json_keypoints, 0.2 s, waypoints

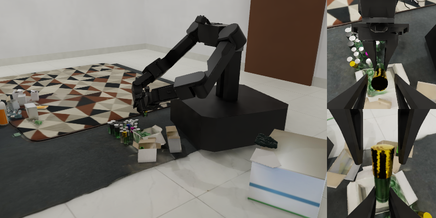R 447 -21 194, 0 82 -58, 100 0 0, 18. L 445 15 245, 0 -78 -63, -100 0 0, 43. Camera 954 1681 879, -33 -88 -34, -94 35 0
{"right": {"points": [446.8, -118.9, 262.6, 428.1, -20.7, 193.6, 466.0, -20.9, 193.5]}, "left": {"points": [445.1, 108.1, 320.9, 413.8, 14.7, 245.5, 476.3, 14.7, 245.5]}}

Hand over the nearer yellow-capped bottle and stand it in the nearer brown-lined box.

{"right": {"points": [445.1, -118.5, 266.5, 430.2, -20.9, 196.6, 460.6, -21.0, 196.5]}, "left": {"points": [445.5, 107.5, 327.2, 417.4, 15.9, 249.8, 473.2, 15.4, 250.2]}}
